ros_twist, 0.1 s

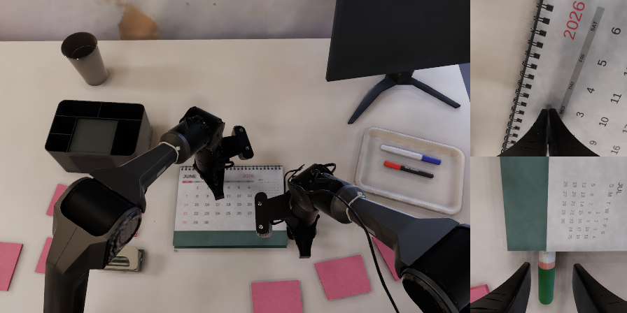R 242 -115 35, -1 -1 -100, 100 3 -1, 36. L 365 67 22, 0 -1 -100, -96 -27 0, 0. Camera 4 -4 849, 44 2 -90, 0 -100 -2

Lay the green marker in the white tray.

right_twist: {linear: {x: 0.000, y: 0.002, z: -0.034}, angular: {x: 0.00, y: 0.00, z: 0.00}}
right_gripper: {position: 0.036}
left_twist: {linear: {x: -0.012, y: 0.005, z: -0.026}, angular: {x: 0.02, y: 0.03, z: -0.01}}
left_gripper: {position: 0.000}
